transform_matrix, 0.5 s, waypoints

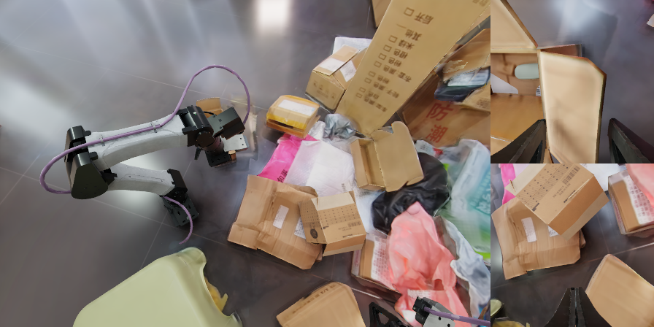R 251 -213 292, 36 49 -79, 39 -85 -35, 0. L 198 323 140, 22 15 -96, -24 -95 -20, 44. Camera 76 -18 810, 23 36 -90, 84 -54 0
right matrix: 0.848 0.391 0.358 0.251 0.184 -0.851 0.493 -0.213 0.497 -0.352 -0.793 0.292; gripper: 0.000
left matrix: 0.946 -0.240 0.218 0.198 -0.276 -0.950 0.149 0.323 0.171 -0.201 -0.965 0.140; gripper: 0.044

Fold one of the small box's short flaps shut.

right matrix: 0.847 0.392 0.359 0.251 0.185 -0.850 0.493 -0.213 0.499 -0.351 -0.793 0.292
left matrix: 0.939 -0.250 0.238 0.204 -0.287 -0.948 0.136 0.332 0.191 -0.196 -0.962 0.151; gripper: 0.017
